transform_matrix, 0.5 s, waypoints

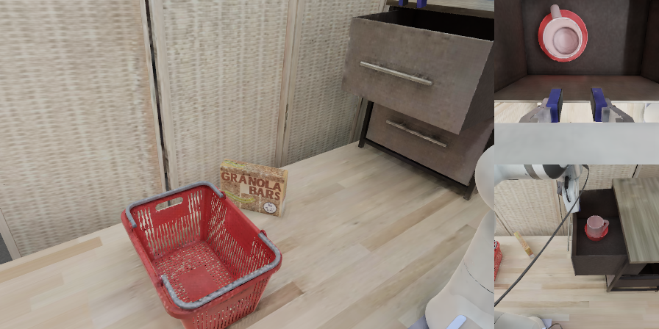R 415 -241 487, 0 -21 -98, -100 -1 0, 32. Camera -71 524 544, 71 -48 -51, -55 -83 3
matrix: 0.008 -1.000 0.000 0.415 -0.979 -0.008 -0.206 -0.241 0.206 0.001 -0.979 0.487; gripper: 0.032

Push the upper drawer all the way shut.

matrix: 0.004 -1.000 -0.003 0.411 -0.891 -0.002 -0.454 -0.187 0.454 0.004 -0.891 0.449; gripper: 0.033
